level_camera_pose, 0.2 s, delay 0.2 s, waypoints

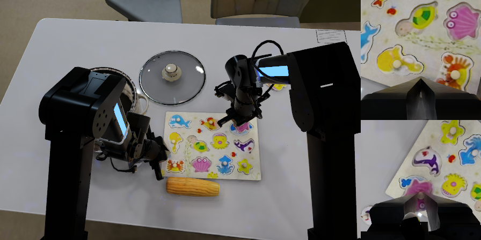R 141 782 388, 3 100 -4, -86 1 -51, 11. L -86 830 315, 46 86 22, 25 11 -96, 0. Camera 850, -5 89 46, 100 6 0
R535695347503600496414501449011 L479708329546586522525511404000

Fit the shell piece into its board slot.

R517697332489599491406492534000 L476710326541589519526509404000
